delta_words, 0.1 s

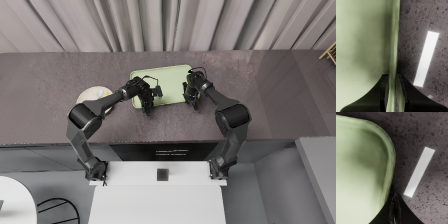R 119 810 516, -2 99 11, 36 11 -93, 0. L -97 811 489, 8 98 16, 20 15 -97, 9. Camera 829, 1 87 49, 100 -1 0

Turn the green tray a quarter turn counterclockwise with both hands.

R right 17 down 4 away 9 ccw 2 tipleft 1 L right 21 down 9 near 33 tipnear 1 ccw 11 close 4
